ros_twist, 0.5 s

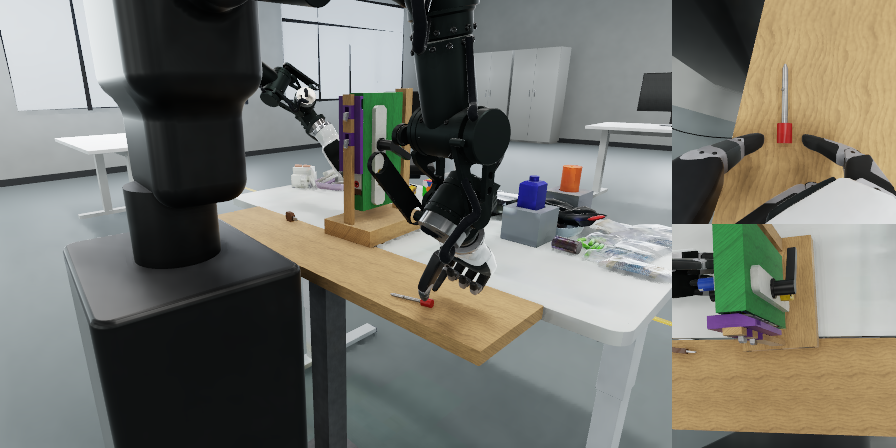R 257 -339 33, -12 42 -90, 95 30 1, 31, tips -3 110 204, -4 162 211, -13 120 143, -34 125 145, -52 130 146. L 481 76 182, 16 -99 1, 36 5 -93, 35, tips 11 107 207, 12 163 212, 20 120 144, 41 126 145, 59 131 145. Camera -231 -769 348, 55 78 -30, 81 -58 -1

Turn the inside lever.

right_twist: {linear: {x: 0.000, y: 0.000, z: 0.000}, angular: {x: 0.00, y: 0.00, z: 0.00}}
right_gripper: {position: 0.028}
right_thumb: {thumb_x: 0.000, thumb_y: 0.000, thumb_z: 0.000}
right_index: {index_x: 0.000, index_y: 0.000, index_z: 0.000}
right_middle: {middle_x: 0.000, middle_y: 0.000, middle_z: 0.000}
right_ring: {ring_x: 0.000, ring_y: 0.000, ring_z: 0.000}
right_little: {little_x: 0.000, little_y: 0.000, little_z: 0.000}
left_twist: {linear: {x: -0.014, y: -0.002, z: -0.020}, angular: {x: 0.00, y: 0.09, z: 0.00}}
left_gripper: {position: 0.040}
left_thumb: {thumb_x: 0.000, thumb_y: 0.000, thumb_z: 0.000}
left_index: {index_x: 0.000, index_y: 0.000, index_z: 0.000}
left_middle: {middle_x: 0.000, middle_y: 0.000, middle_z: 0.000}
left_ring: {ring_x: 0.000, ring_y: 0.000, ring_z: 0.000}
left_little: {little_x: 0.000, little_y: 0.000, little_z: 0.000}
